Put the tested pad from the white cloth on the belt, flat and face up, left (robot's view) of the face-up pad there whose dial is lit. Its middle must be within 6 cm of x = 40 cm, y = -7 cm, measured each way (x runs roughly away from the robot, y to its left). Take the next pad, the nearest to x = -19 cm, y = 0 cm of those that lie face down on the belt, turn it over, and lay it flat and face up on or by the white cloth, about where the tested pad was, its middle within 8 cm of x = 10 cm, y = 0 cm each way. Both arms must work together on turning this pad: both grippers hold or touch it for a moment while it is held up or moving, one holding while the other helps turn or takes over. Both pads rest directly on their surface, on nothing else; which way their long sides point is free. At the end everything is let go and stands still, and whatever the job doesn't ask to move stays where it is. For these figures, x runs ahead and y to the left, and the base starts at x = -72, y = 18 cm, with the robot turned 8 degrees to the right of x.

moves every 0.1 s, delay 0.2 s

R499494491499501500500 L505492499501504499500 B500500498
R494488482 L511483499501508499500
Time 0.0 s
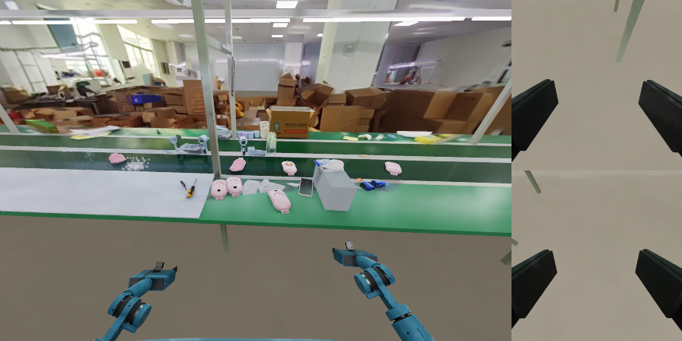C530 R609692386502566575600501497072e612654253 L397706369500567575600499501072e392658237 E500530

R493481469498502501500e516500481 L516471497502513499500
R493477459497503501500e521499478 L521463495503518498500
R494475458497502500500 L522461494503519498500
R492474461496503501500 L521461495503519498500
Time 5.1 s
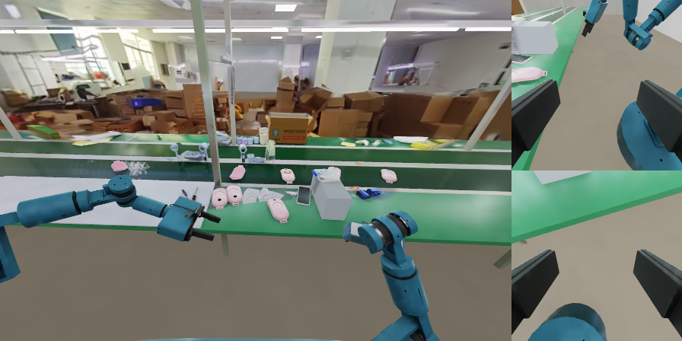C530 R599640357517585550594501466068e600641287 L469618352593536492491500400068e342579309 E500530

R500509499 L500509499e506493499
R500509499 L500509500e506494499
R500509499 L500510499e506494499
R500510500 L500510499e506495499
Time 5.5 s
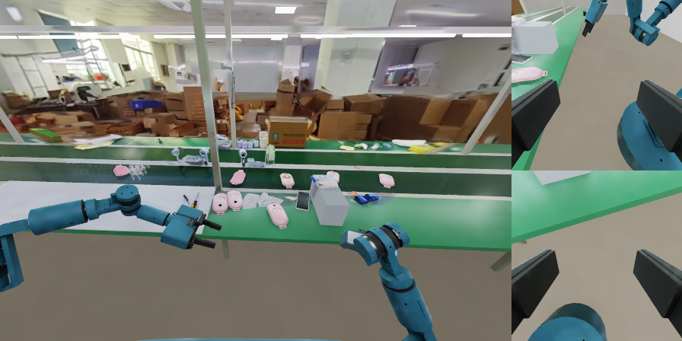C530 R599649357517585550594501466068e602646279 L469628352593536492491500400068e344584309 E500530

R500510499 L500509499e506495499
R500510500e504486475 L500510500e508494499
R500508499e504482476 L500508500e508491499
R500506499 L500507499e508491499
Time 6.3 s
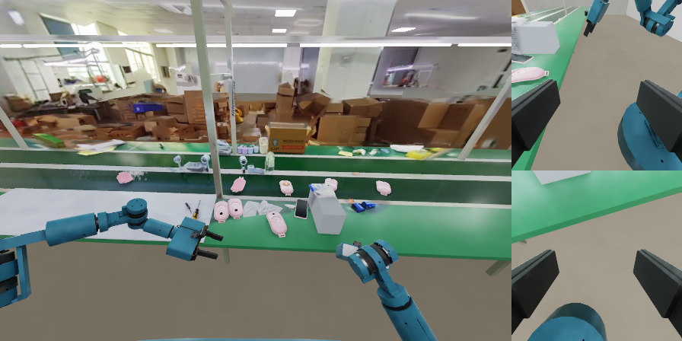C530 R599665357517585550594501466068e604650267 L469643353593536493492500400068e347592308 E500530

R500506499 L500506499e510491499
R500507499 L500506499e510491500
R500508499 L500508500e510493500
R500509499 L500509500e510495500
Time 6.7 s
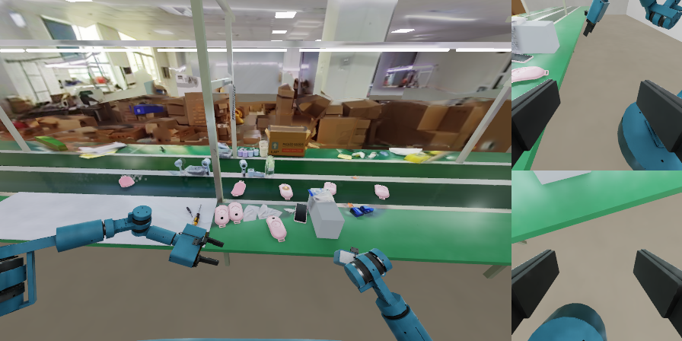C530 R599676357517585550594501466068e606654261 L469654353593536493492500400068e350599308 E500530

R500510501e502482485 L500510500e511493500
R500508499 L500507499e512491500
R500506499 L500506499e511491500
R500506499 L500506499e511492500
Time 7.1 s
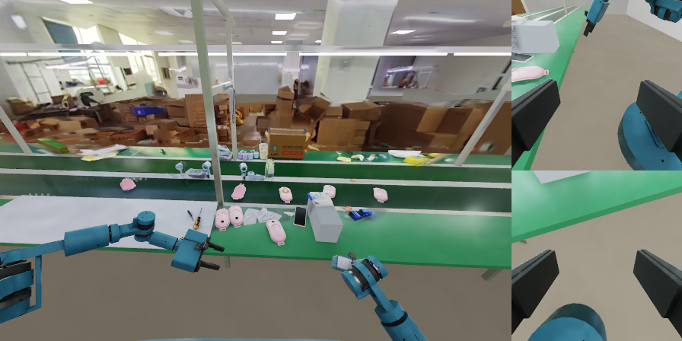C530 R599682357517585550594501466068e606654257 L469661353593536493492500400068e353602308 E500530

R500508499 L500508499e512493500
R500509499 L500508500e512494501
R500508499 L500508500e513494501
R500508501e501480491 L500509500e515492501
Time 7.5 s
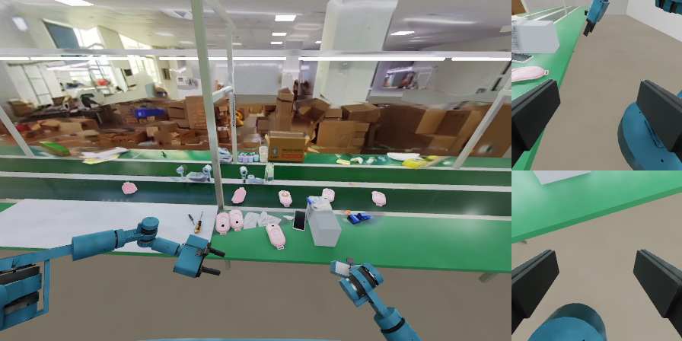C530 R599690357518585550594501466068e607654253 L469668353593536492492500400068e356605308 E500530

R500506500 L500506499e515490501
R500506499 L500505499e514490501
R500507499 L500506500e515492501
R500508499 L500507500e516493502
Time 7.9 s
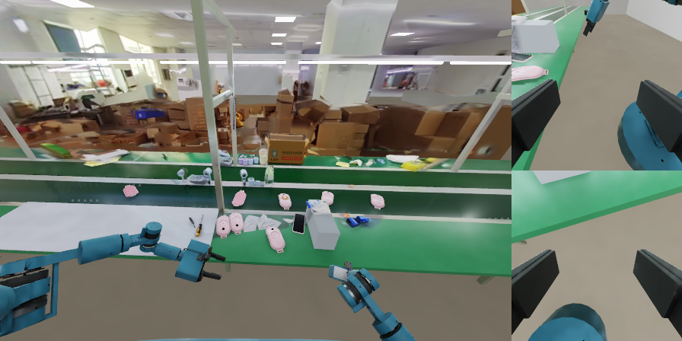C530 R599698357518585550594501466068e607655251 L469676353593536492492500400068e360609308 E500530

R500508500e500479494 L499509499e519491502
R500506499 L501506499e520489502
R500506499 L501505500e519490502
R500507499 L500505500e518491502
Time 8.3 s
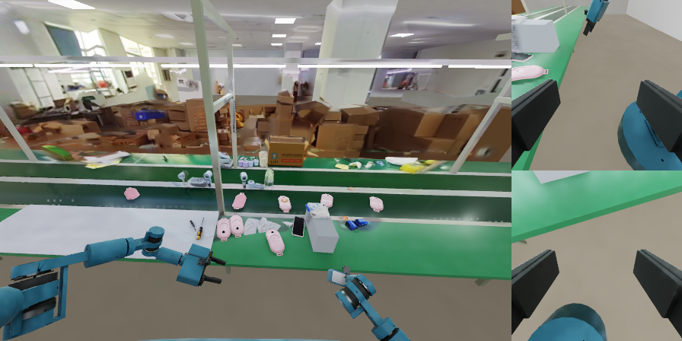C530 R599705357518585550594501466068e607656249 L469684353593536492492500400068e364612309 E500530

R500508500 L500507499e520492502
R500507500 L500507499e521492503
R500507499 L500506499e517495502
R500507499 L500506500
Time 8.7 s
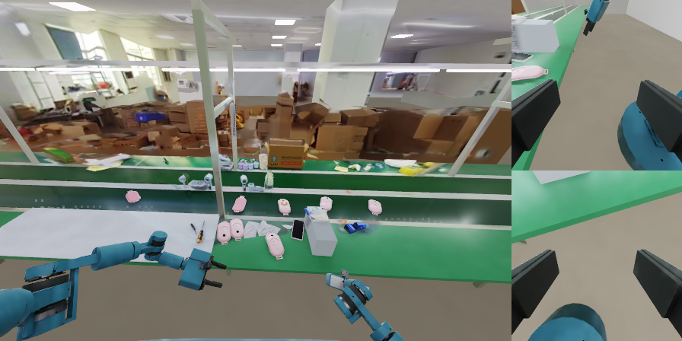C530 R599712357518585550594501466068e607656247 L469691353593536492492500400068e369615309 E500530

R500508500 L500508500
R500507500 L500507500
R500504500 L500504499
R500502500 L499502500
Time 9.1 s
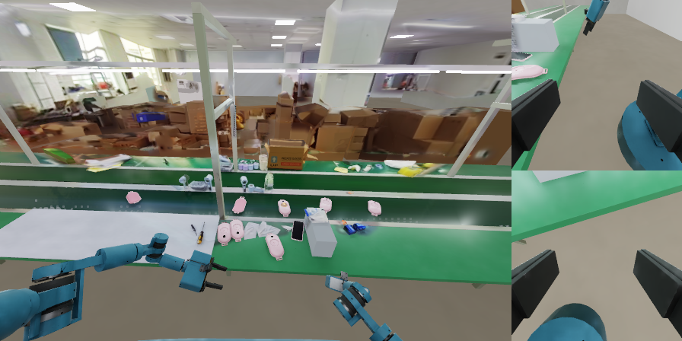C530 R599715357518585550594501466068e607656247 L469694352593536492492500400068e372616310 E500530

hold
hold
hold
B502500506
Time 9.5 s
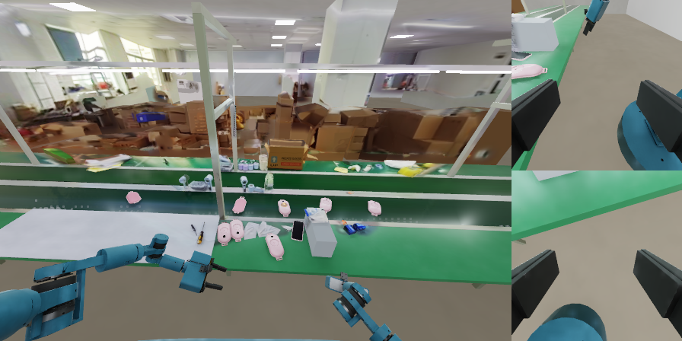C530 R599715357518585550594501466068e607656247 L469694352593536492492500400068e372616310 E500530

B504500512
B505500517
B506499519
B507499521
B507499521
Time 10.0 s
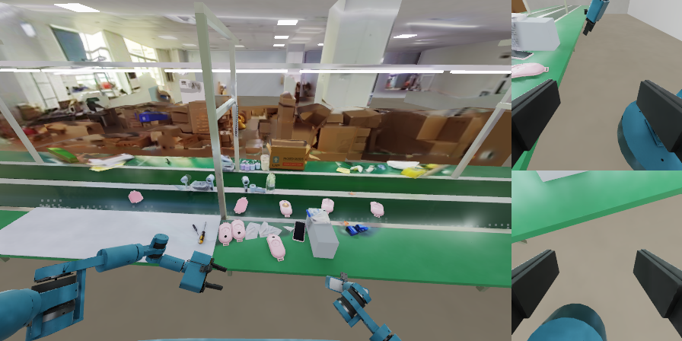C530 R599715357518585550594501466068e607656247 L469694352593536492492500400068e373616310 E500530

B507499521
B507499521
B507499521
B507499522
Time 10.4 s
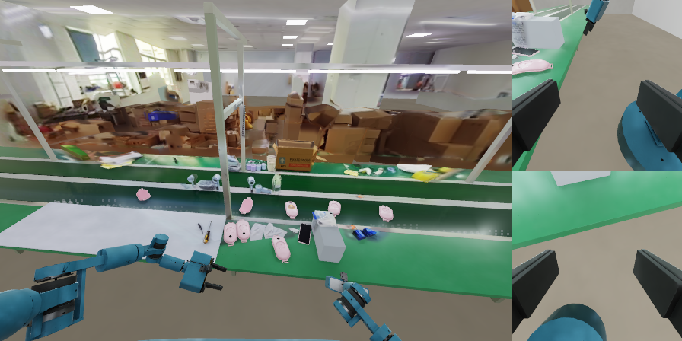C530 R599715357518585550594501466068e607656247 L469694352593536492492500400068e373616310 E500530

B507499522
B507499522
B507499521
B507499521
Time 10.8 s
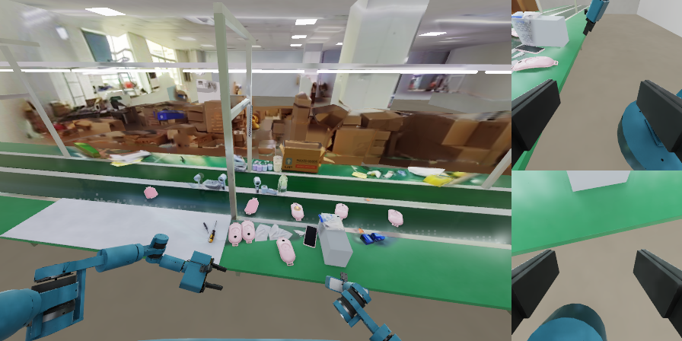C530 R599715357518585550594501466068e607656247 L469694352593536492492500400068e373616310 E500530

B507499521
B507499521
B507500521
B507500522
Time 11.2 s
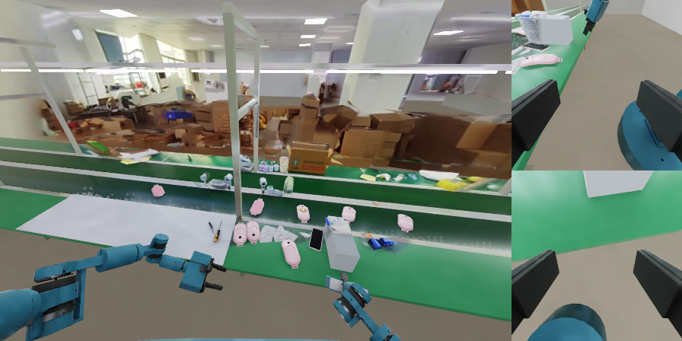C530 R599715357518585550594501466068e607656247 L469694352593536492492500400068e373616310 E500530

B507500522
B507500522
B507500521
B507500521
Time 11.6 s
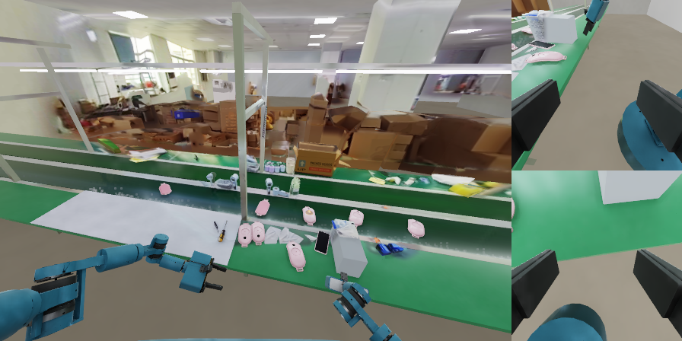C530 R599715357518585550594501466068e607656247 L469694352593536492492500400068e373616310 E500530

B507500521
B507500521
B507500521
B507500522
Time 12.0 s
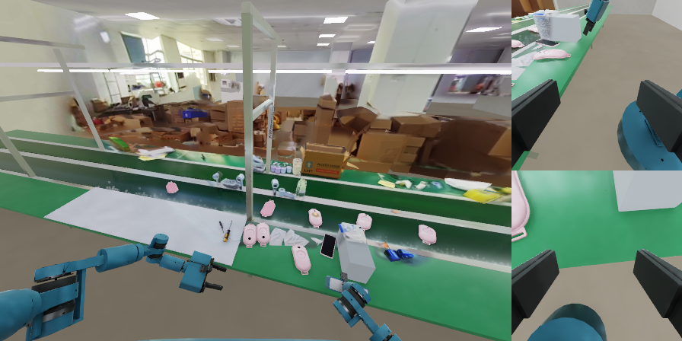C530 R599715357518585550594501466068e607656247 L469694352593536492492500400068e373616310 E500530

B507500522
B507500522
B507500521
B507500521
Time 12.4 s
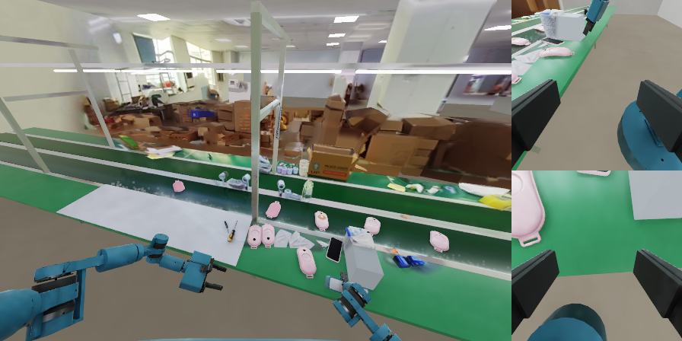C530 R599715357518585550594501466068e607656247 L469694352593536492492500400068e373616310 E500530

B507500521
B507500521
B507500521
B507500522
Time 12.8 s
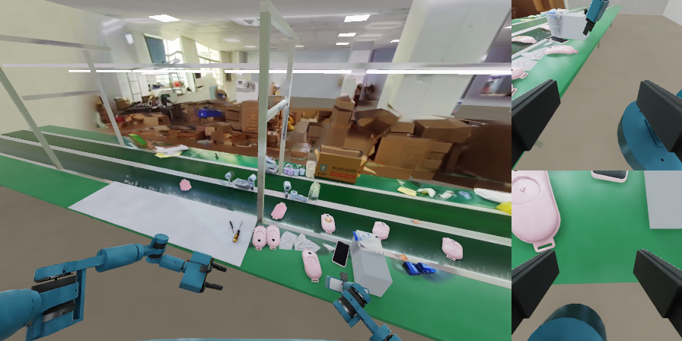C530 R599715357518585550594501466068e607656247 L469694352593536492492500400068e373616310 E500530

B507500522
B507500522
B507500521
B507500521
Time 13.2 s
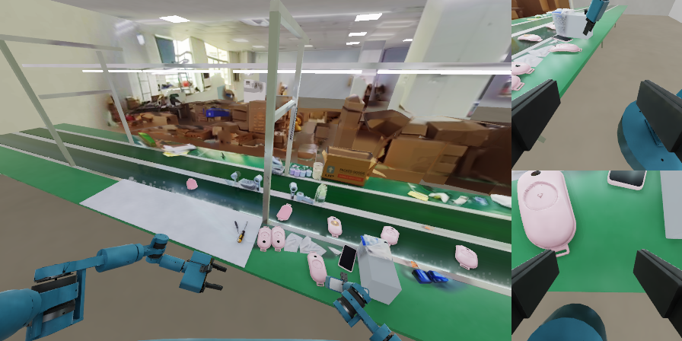C530 R599715357518585550594501466068e607656247 L469694352593536492492500400068e373616310 E500530

B507500521
B507500521
B507500521
B508500521
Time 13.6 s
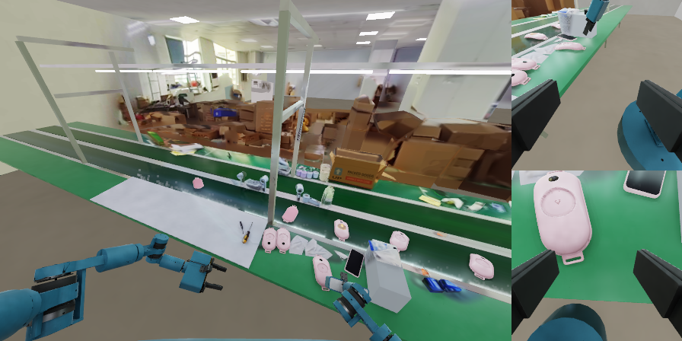C530 R599715357518585550594501466068e607656247 L469694352593536492492500400068e373616310 E500530

B506500516
B504500510
B502500506
hold
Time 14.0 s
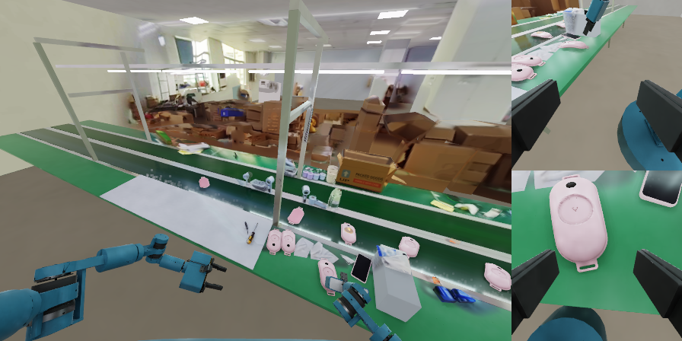C530 R599715357518585550594501466068e607656247 L469694352593536492492500400068e373616310 E500530

hold
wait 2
R499503500494499501500
R498507499489497503500
R497505502489496503500
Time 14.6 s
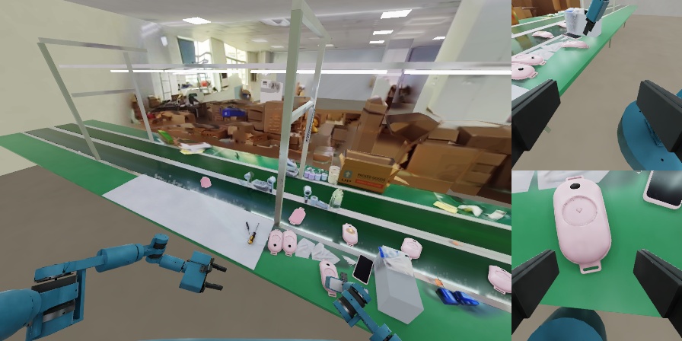C530 R599716356517586548594500466068e607656248 L469694352593536492492500400068e373616310 E500530

R498505501489496503500
R498505502490497503500
R500502502495498501500
R500502502495498501500
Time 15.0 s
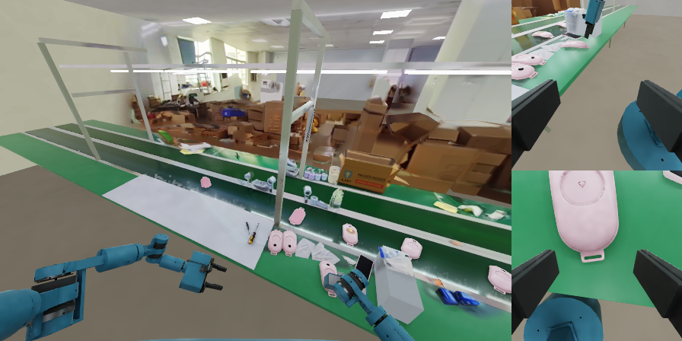C530 R598720355511594533596499471068e608654257 L469694352593536492492500400068e373616310 E500530

R499504500493498502500
R499503502493498502500
R499503500493497502500
R499502501495498502500
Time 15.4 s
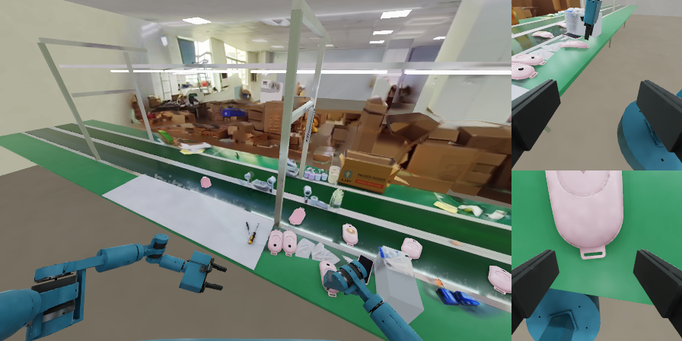C530 R597722356508597525597499474068e608652263 L469694352593536492492500400068e373616310 E500530

R499502501495499501500
R499502500495498501500
R499502501496498501500
R499502501496499501500
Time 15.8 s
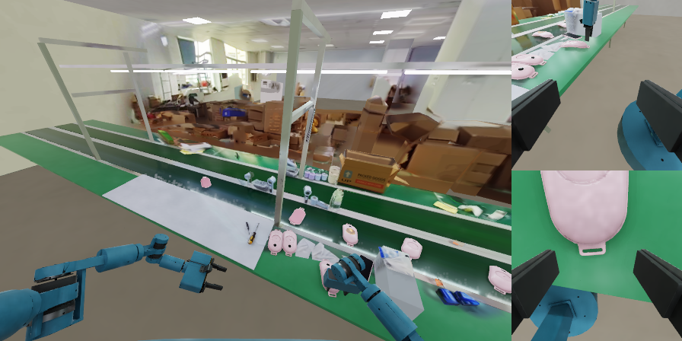C530 R597723355505599516597499477068e608650269 L469694352593536492492500400068e373616310 E500530

R499501501496499501500
R500501501497499501500
R499501500497498501500
R499502500496498501500
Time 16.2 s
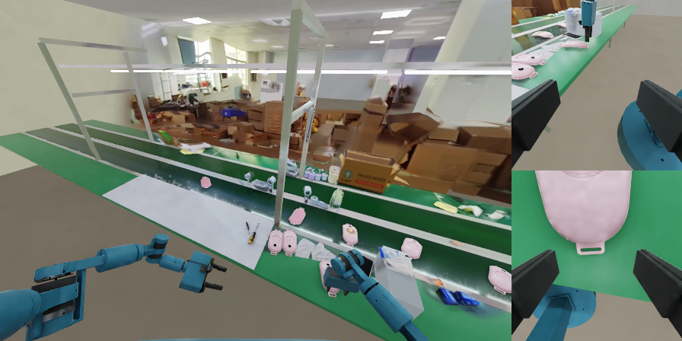C530 R598724355504599510598499479068e608648274 L469694352593536492492500400068e373616310 E500530

R500501501497499501500e506494509
R500500501498499501500e508494508
R501501500497499500500
R500502500496499500500
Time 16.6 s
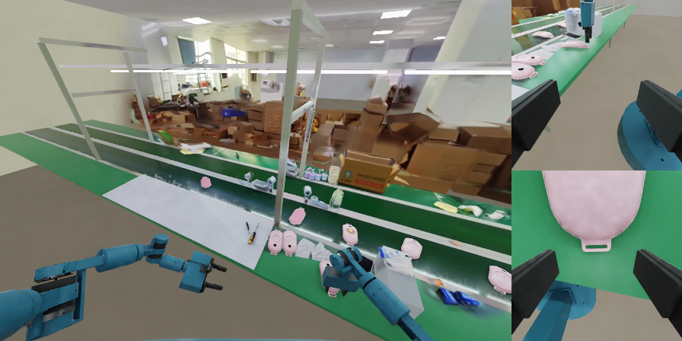C530 R596725355501600505598500481068e608646277 L469694352593536492492500400068e373616310 E500530

R499502500497499501500
R499501501497499501500
hold
Re505497503
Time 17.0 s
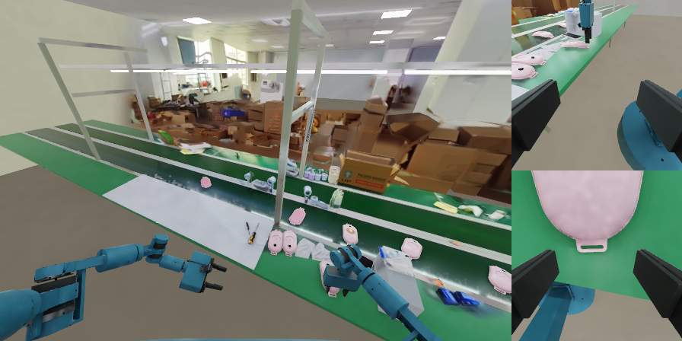C530 R598726355501600500598499482068e609644281 L469694352593536492492500400068e373616310 E500530

Re506498501
R502499500
hold
hold
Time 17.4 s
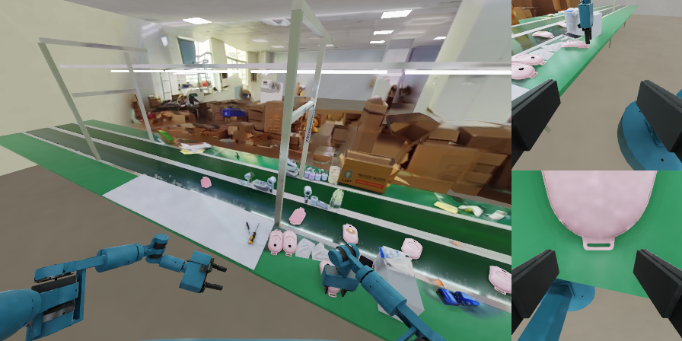C530 R596726355500600499599500483068e609643282 L469694352593536492492500400068e373616310 E500530

hold
R500503500500500500489
R500507500500500500489
R501507500500500500495
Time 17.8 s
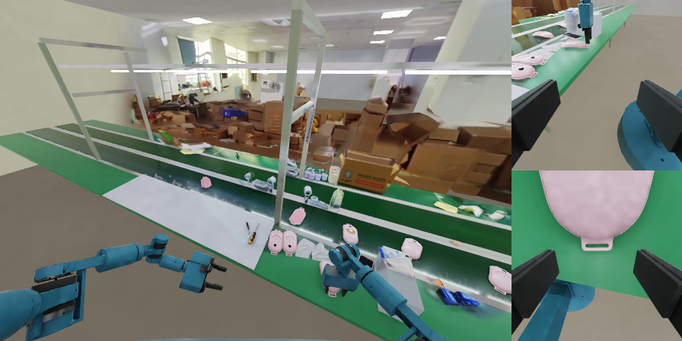C530 R596726355500600499599500483065e609643282 L469694352593536492492500400068e373616310 E500530

R501506500
R500505500
R500505500e506497502
R500505500e507497502
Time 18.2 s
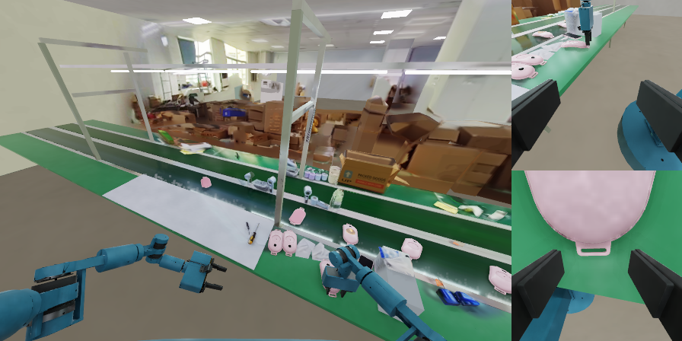C530 R597729355500600499598500482058e610643282 L469694352593536492492500400068e373616310 E500530

R500503501
R501502500500500500494
R500502500500499500494
R500503500
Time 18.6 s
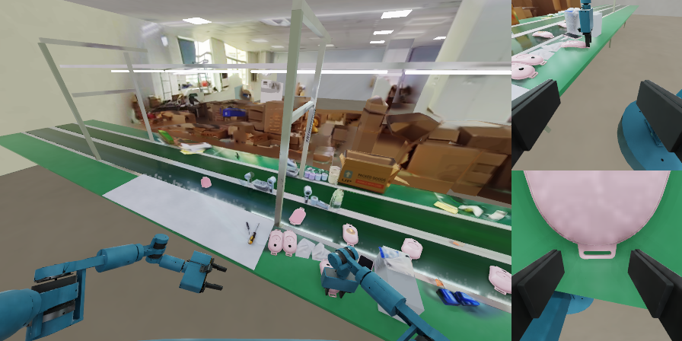C530 R596731355500600500599500483057e610643283 L469694352593536492492500400068e373616310 E500530

R500503500
R500502500
R500502500e506498501
R500502500e507497501
